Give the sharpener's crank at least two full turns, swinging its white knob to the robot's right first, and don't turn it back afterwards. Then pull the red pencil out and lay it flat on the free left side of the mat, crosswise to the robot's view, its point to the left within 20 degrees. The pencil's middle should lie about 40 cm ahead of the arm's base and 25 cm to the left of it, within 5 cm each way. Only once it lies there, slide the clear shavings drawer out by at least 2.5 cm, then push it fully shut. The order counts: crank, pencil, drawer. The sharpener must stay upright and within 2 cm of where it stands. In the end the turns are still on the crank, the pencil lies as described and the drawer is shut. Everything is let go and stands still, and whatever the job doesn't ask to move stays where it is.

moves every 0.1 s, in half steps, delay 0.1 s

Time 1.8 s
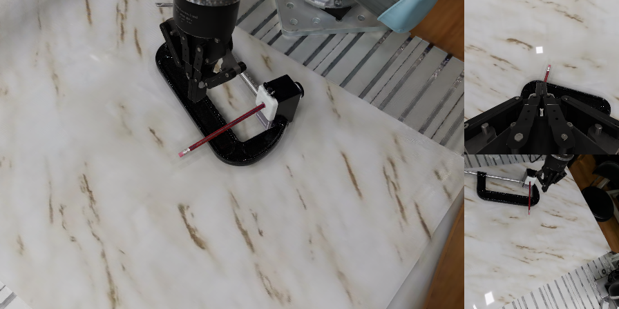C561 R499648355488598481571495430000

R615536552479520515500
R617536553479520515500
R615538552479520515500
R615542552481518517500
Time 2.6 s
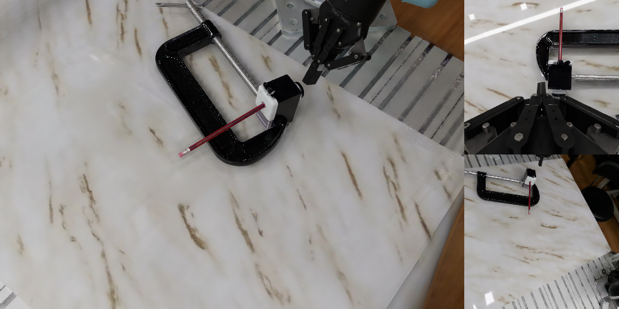C561 R539662374465587466555490417000

R540520518495506505500
R515508506
R508504503
hold
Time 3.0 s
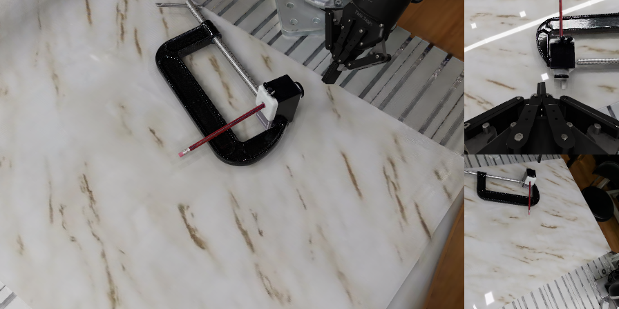C561 R544665376462585465553489416000

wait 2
R499512496
R497524493
R497546491
R497560493
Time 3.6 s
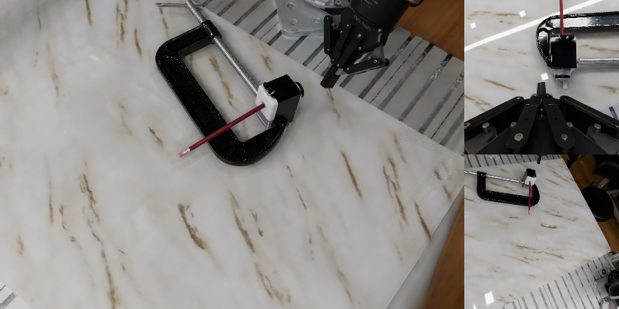C561 R543669375462585465553489416000

R499568496
R498564498
R495560503
R491556509502500502500
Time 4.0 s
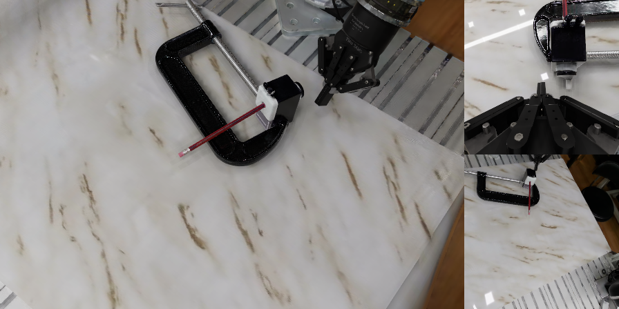C561 R543680375462585465553489416000

R482544522507500505500
R477534531513502508500
R471518542515502510500
R470510548517502511500
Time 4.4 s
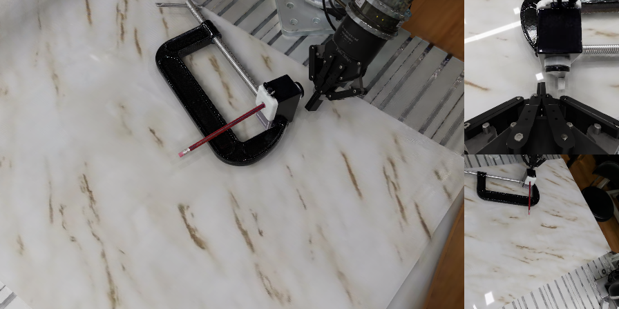C561 R539687380458586470553497415000

R470496550517500511500
R471492546517502511500
R476472537513502508500
R483458530511502508500
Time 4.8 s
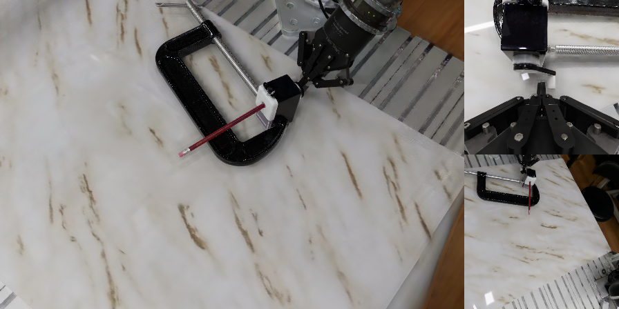C561 R534687388452585480552509415000

R494442515
R501442506500500502500
R510444487494500497500
R518448476491498495500
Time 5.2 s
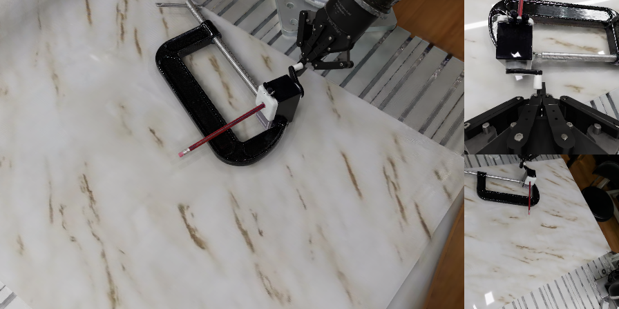C561 R534677390451585481552511415000

R524460461487498492500
R529472456483498489500
R530490450481500489500
R530502448481498489500
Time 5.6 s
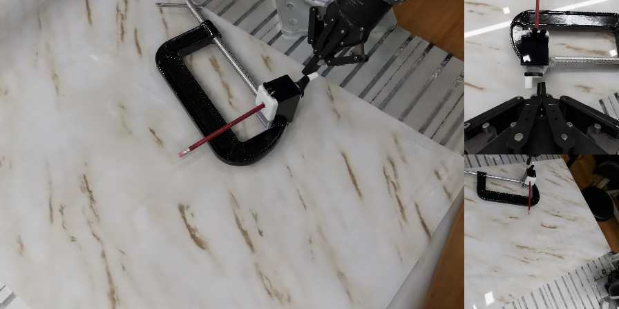C561 R539671383456586473553500415000

R526522453485498492500
R523534459487498492500
R512548474493500495500
R507552483494500497500
